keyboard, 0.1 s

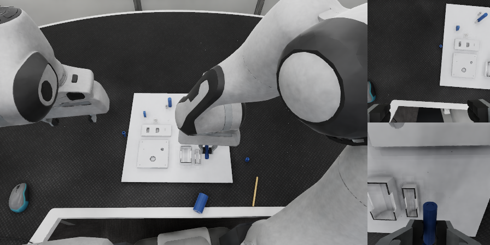R 83 744 333, -3 91 -41, 100 2 -3, 12. L -272 497 305, 0 100 -2, 99 0 11, 78. Camera 809, 0 86 51, 100 0 0

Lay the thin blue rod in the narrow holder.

R> a4 f3 x12
